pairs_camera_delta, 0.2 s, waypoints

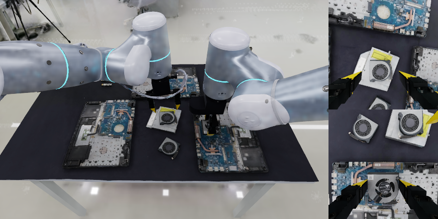R 179 63 762, 3 67 74, 2 -74 67, 70. L 6 -6 820, 14 67 73, 99 -15 -5, 84. Camera 679, -3 -67 -74

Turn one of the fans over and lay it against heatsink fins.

R: position x=+0 y=+4 z=+4 rotation rx=-0.1 ry=+0.2 rz=-0.5 grip=-40 | L: position x=+6 y=-2 z=+1 rotation rx=+1.1 ry=-4.5 rz=+4.2 grip=+1
